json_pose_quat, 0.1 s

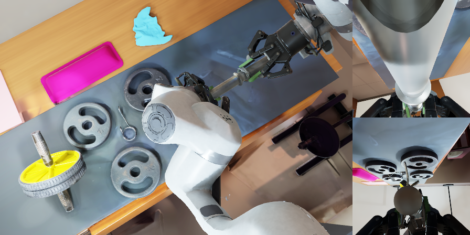R 583 -230 167, 1 81 -59, -100 2 0, 37. L 582 -111 159, 17 -53 -83, 98 1 19, 28. Camera 390 119 1005, 22 -14 -97, -53 -85 0
{"right": {"position": [0.583, -0.230, 0.167], "rotation": [0.321, -0.626, 0.636, 0.317], "gripper": 0.037}, "left": {"position": [0.582, -0.111, 0.159], "rotation": [0.260, 0.693, 0.661, -0.127], "gripper": 0.028}}

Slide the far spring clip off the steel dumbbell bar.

{"right": {"position": [0.587, -0.251, 0.168], "rotation": [0.301, -0.641, 0.636, 0.305], "gripper": 0.000}, "left": {"position": [0.586, -0.106, 0.157], "rotation": [0.258, 0.692, 0.663, -0.123], "gripper": 0.000}}
